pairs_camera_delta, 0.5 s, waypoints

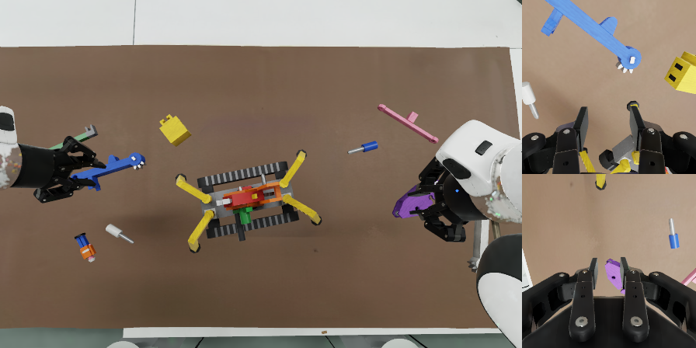R 290 54 495, -5 22 97, 3 -97 22, 31. L -369 0 592, 26 9 96, 55 -83 -7, 44. Camera 748, 0 -11 -99

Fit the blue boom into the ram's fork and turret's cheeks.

R: position x=+38 y=-8 z=-10 rotation rx=+0.0 ry=-12.4 rz=+25.9 | L: position x=-53 y=-14 z=+38 rotation rx=-9.1 ry=-9.4 rz=-26.1 grip=-1
